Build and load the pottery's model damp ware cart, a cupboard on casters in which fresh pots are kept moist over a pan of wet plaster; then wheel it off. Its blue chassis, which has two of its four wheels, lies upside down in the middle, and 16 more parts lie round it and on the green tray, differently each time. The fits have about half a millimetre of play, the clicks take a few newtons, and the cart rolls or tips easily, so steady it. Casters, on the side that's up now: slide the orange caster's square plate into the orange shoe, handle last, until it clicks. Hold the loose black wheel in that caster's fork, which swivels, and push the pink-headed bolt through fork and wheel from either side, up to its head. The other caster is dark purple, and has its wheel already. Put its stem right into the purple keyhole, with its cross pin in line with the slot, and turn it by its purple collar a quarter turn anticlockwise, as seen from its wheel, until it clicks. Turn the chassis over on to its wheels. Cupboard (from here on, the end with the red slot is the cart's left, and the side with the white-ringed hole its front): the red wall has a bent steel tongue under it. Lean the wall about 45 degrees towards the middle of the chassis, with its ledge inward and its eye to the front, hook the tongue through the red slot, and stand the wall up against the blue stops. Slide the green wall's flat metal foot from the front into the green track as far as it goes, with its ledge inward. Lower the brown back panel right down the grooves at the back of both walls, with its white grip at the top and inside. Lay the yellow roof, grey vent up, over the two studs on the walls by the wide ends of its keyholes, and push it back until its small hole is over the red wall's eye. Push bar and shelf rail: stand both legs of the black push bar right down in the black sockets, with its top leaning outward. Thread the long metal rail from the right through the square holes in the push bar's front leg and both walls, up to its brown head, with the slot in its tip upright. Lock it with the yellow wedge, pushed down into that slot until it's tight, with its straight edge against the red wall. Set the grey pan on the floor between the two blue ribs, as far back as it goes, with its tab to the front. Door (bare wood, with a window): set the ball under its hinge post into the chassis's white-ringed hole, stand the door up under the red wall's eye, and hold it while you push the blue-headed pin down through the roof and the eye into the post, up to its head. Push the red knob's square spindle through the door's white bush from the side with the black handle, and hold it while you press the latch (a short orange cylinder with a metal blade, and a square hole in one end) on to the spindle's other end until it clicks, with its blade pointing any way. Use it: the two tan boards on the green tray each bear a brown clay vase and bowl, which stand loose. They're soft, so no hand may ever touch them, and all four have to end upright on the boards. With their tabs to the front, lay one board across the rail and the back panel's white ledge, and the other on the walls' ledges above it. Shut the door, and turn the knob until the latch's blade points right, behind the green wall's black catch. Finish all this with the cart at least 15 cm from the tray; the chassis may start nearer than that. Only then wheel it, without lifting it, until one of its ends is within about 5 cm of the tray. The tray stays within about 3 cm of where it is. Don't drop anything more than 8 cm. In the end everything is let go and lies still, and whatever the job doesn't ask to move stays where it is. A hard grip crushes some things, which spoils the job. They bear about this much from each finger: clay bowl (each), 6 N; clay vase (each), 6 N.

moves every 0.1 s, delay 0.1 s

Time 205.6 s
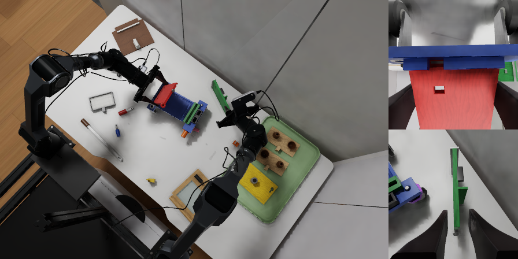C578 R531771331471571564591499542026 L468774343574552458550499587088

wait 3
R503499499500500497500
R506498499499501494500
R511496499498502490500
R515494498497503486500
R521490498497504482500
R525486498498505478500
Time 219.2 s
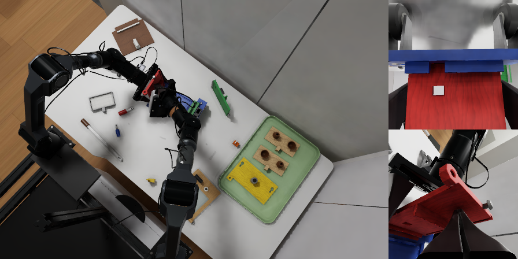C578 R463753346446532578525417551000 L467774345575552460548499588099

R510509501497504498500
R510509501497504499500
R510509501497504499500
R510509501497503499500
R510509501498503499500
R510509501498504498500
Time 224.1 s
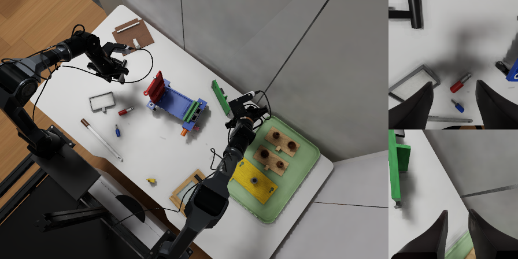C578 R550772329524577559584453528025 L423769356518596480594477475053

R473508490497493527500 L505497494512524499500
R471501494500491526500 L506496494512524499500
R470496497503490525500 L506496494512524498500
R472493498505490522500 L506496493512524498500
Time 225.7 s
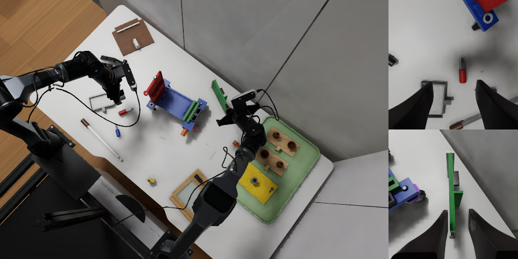C578 R532769333474571566592496540025 L429763342515599497537491408053

R497505494498498503500 L503500503504506499500
R496505493498498503500 L502501505503503499500
R496505493498498503500 L502501505503502499500
R496505493498498503500 L502501505503501499500
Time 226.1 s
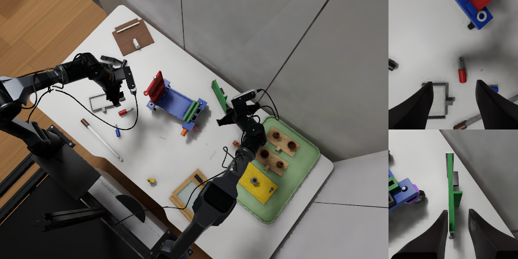C578 R532769333474571566592496540025 L429763341515599497532493406053

R496505493498498503500 L502501505503501499500
R496505493498498503500 L502501505503501499500
R497505494498498503500 L502501505503501499500
R498504495498498502500 L502501505503501499500
R499503497 L502501504
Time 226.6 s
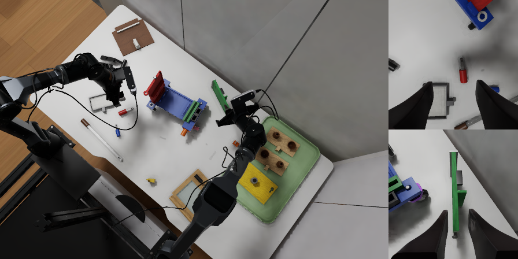C578 R531770332472571565591498542025 L429763341515599498531493405053

R501502498 L501501503
R502501498 L501501503
R502501498 L501500502
R502501499 L501500502
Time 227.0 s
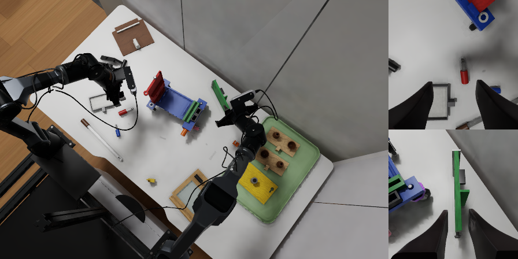C578 R530770332471571564591499542025 L429763342516599499531494405052

R502501499 L501500502
R502501499 L501500502
R502500499 L501500502
R502500499
R502500499
R502500499
R502500499
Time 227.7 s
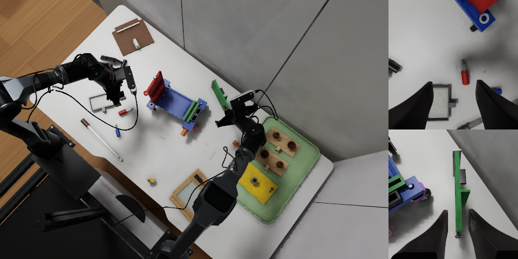C578 R530771332471571564591499542025 L430763342516599500531495405052

R502500499
R502500499
R502500499
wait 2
L502499495502508499500
L504497489505515499500
L505495485507521499500
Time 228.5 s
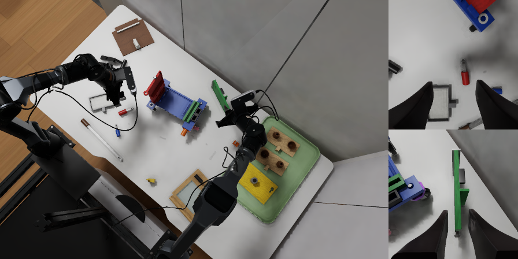C578 R531770332471571564591499542025 L430763342516599500530495405052

L505494485508523499500
L504495485508524499500
L504495486509524499500
L504496486509523499500
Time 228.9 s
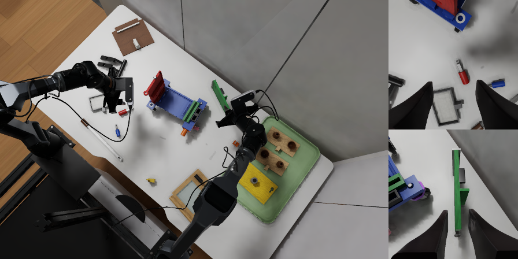C578 R531771332471571564590499543025 L431761337518598503505502400052

L504496486509523499500
L504496486509523500500
L504496487509523500500
L504497487509523500500
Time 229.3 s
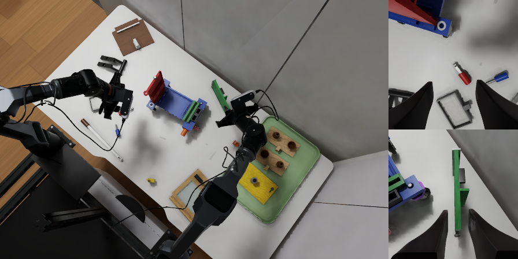C578 R531771332471571564590499543025 L433760332521597508476513404052

L503497488509523500500
L503497488509523500500
L503497488509523501500
L503498489509523501500
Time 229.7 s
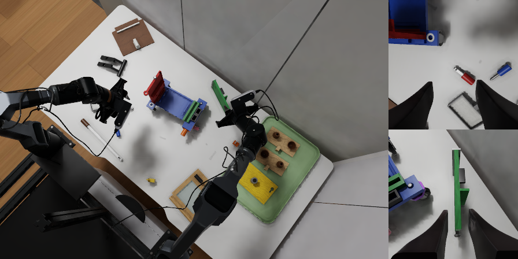C578 R531771332471571564590499543025 L434759328523597511455521413052

L503498490510523501500
L503499490510523501500
L504499491510523501500
L504499492510523502500
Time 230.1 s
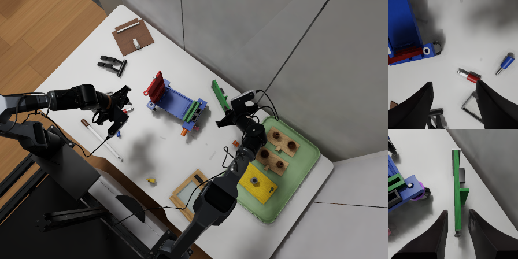C578 R531771332471571564590499543025 L435758324526595514432529433052

L504500492510523502500
L504500493511522502500
L504501494511522503500
L505501495511522503500
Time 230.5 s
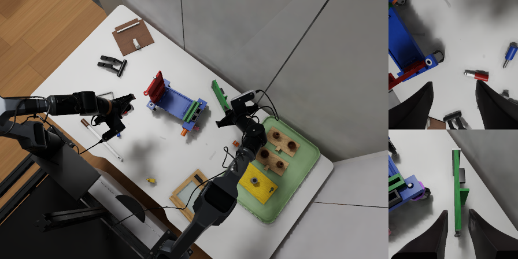C578 R531771332471571564590499543025 L436758322528594517417533456052

L505502496511522504500
L506504498512522505500
L506506500512521506500
L507509503513520507500
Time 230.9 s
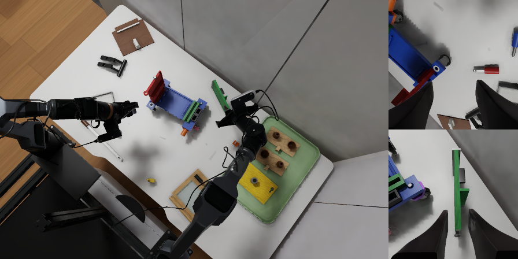C578 R531771332471571564590499543025 L438758321530593522408534482052

L509511505513520508500
L511512508514519509500
L513512511514519509500
L516511512514519509500
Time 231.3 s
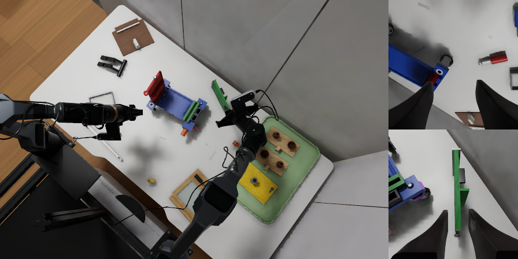C578 R531771332471571564590499543025 L440761322528592527404528504052

L517511512514519509500
L517512511514519509500
L517513511514519509500
L517513510513517508500
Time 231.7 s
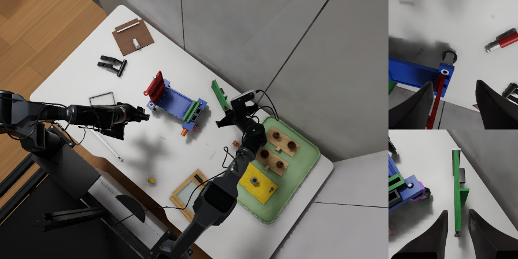C578 R531771332471571564590499543025 L445765326525590536406514531052

L516512510511515507500
L512508507507510505500
L509508506505507503500
L507508506504505502500
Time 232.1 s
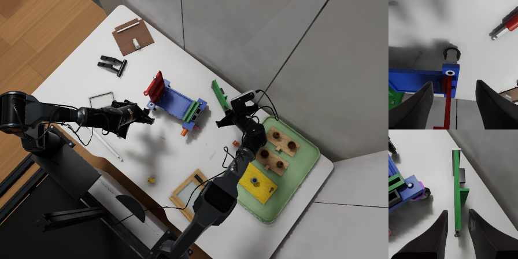C578 R531771332471571564590499543025 L449769328525588541411504545052

L507509506503504502500
L506509506503503502500
L505509507502502502500
L504508507
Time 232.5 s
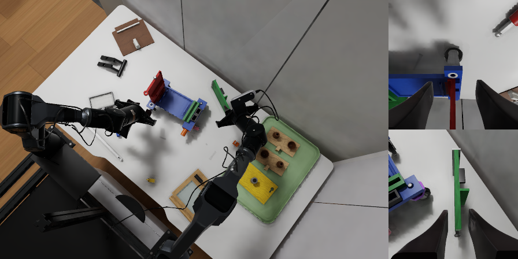C578 R531771332471571564590499543025 L451772329525587543414500551052

L504508507
L503506507
L502504506
L502502505
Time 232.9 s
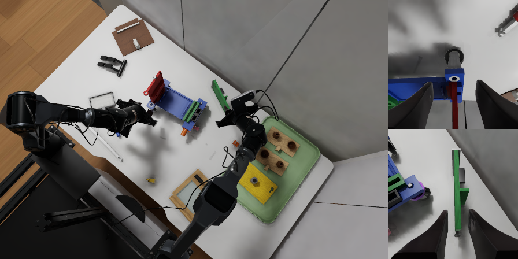C578 R531771332471571564590499543025 L451774330526587543415499553052

L501501504
L501501504
L501501504
L501501504
L501501504
L501501503
L500501502
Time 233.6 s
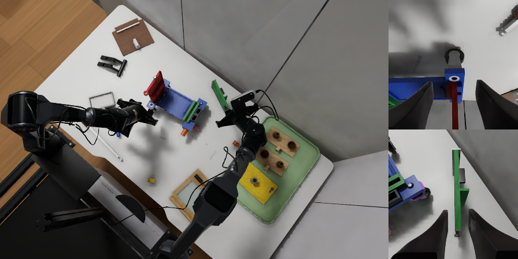C578 R531771332471571564590499543025 L452774330526587543415500552052

hold
hold
hold
R498507505
R496512509500501500500
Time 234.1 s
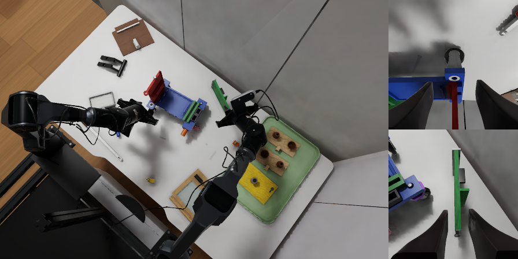C578 R531771332471571564590499543025 L452774331525587543414500552052

R497512510
R496511511
R495508512
R495506511
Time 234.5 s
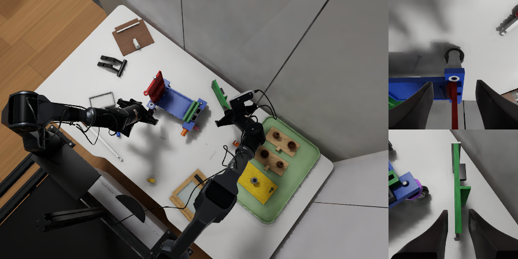C578 R530775333470572563591500543025 L452774331525587543414500552052

R495505510
R496503509
R497503509
R497504509
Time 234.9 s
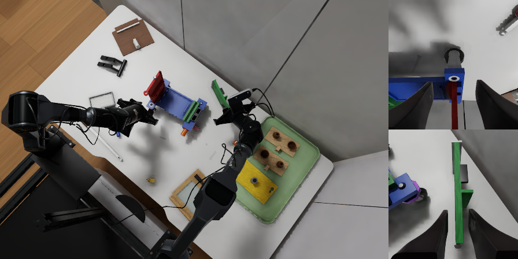C578 R529777335471572563590500543025 L452774331525587543414500552052

R496504510
R496502508501501500474
R497500506502501500474
R498499504502501500488
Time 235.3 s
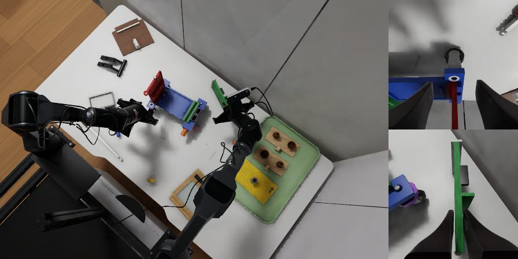C578 R529779337471572563591500542010 L452774331525587543414500552052

R499499504501501500493
R498499503501500500493
R498498503501500500493
R498498503
R498498503
R499499503
R499498503
R499498503
R499498503
R499498503
R499499503
R499499503
R498499503
R498499503
R498499502
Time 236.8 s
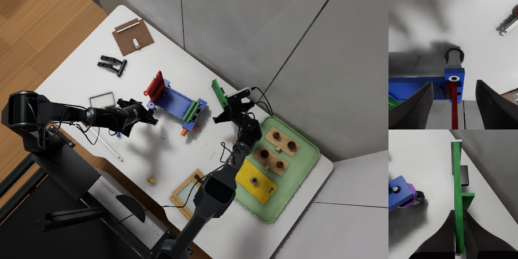C578 R529779337471572564591500542008 L452774331525587543414500552052

R498499502
R498499502
R498499502
R498499502
R498499502
R498499502
R498499502
R498499502
R498499502
R498499502
R498499502
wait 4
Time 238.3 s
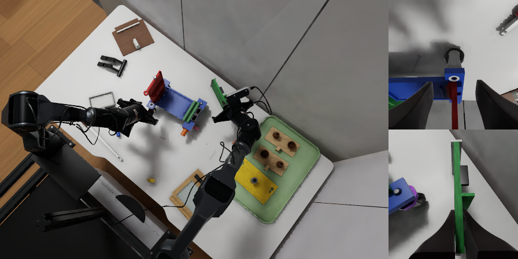C578 R528779338471571564591500542008 L452774331525587543414500552052

hold
R501491500
R501483500
R498475497499497496493
R496468493498494492493
R492465488497490487493
R491466486496489484493
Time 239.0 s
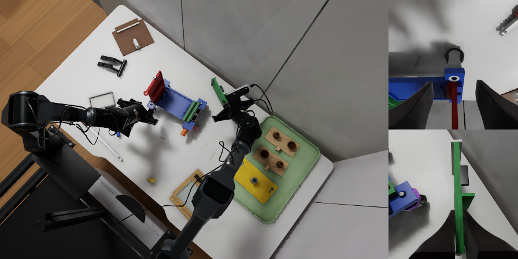C578 R528773337472573562589496545008 L452774331525587543414500552052

R493468482494488481493
R494472479493487480493
R496474476492488479493
R499474475492488478493
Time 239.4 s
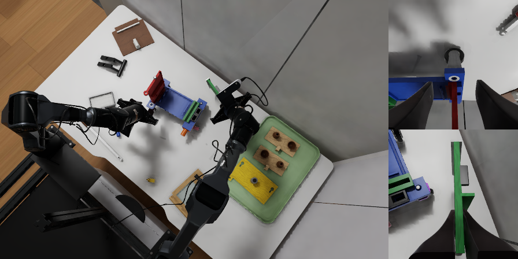C578 R525763333479580556580481557008 L452774331525587543414500552052

R502473475492489478493
R504472475492490477493
R505472474492491477493
R506472473492491477493
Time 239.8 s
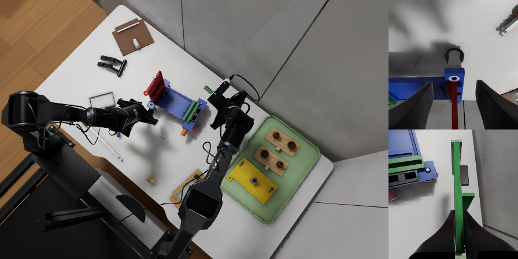C578 R525754327493587548565468569008 L452774331525587543414500552052

R505473473492491477493
R504475474492492477493
R502477475492491476493
R500480475491491476493
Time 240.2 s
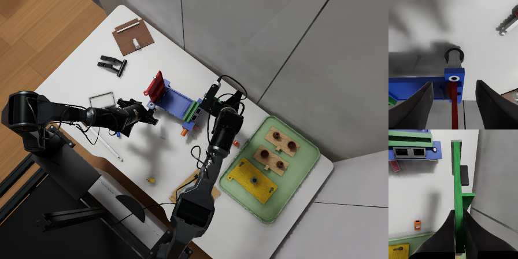C578 R525746320509590542548459578008 L452774331525587543414500552052

R498482477491491476493
R496484478491491477493
R493488480491490478493
R490491481491489478493
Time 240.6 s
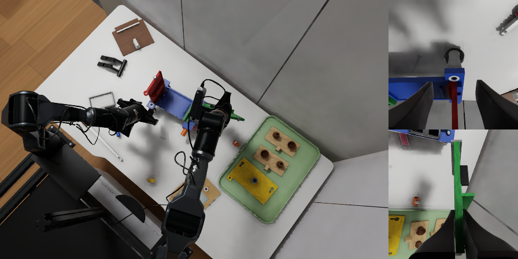C578 R523741315524590537529457585008 L452774331525587543414500552052

R487494483492488478493
R484496486493487479493
R481499489494486480493
R479501492495485480493
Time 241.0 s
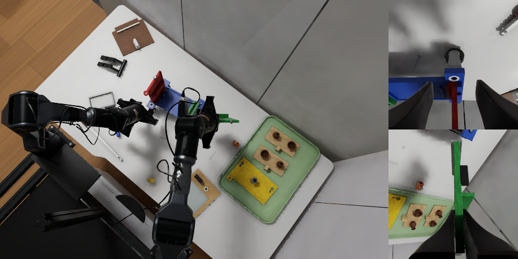C578 R515740309540586532504463593008 L452774331525587543414500552052

R476504493495484481493
R474507494495483482493
R472509494496481483493
R470510493496481484493
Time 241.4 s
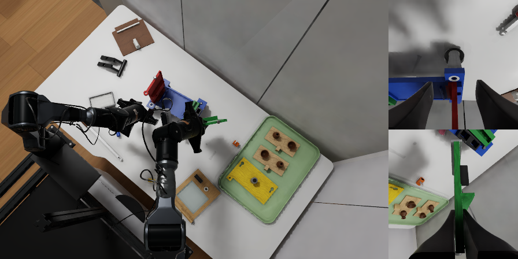C578 R505744306548581535479472594008 L452774331525587543414500552052

R470510493497480485493
R470510493497480485493
R471509493497479485493
R471509492498479486493
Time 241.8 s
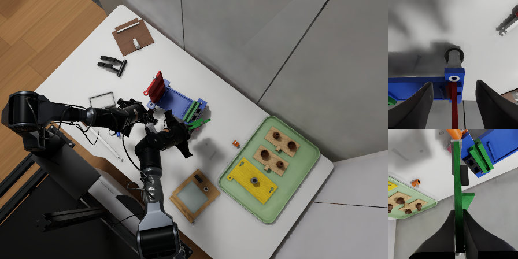C578 R494749303550576541455482587008 L452774331525587543414500552052

R472509492498479487493
R475508492498480488493
R483505495499485491493
R487503496500487492493
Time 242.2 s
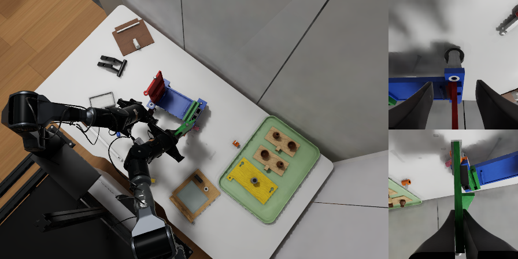C578 R484754300548572550434492575008 L452774331525587543414500552052

R489502496500489493493
R490502496500489493493
R495500498501493494493
R496501500501493495493
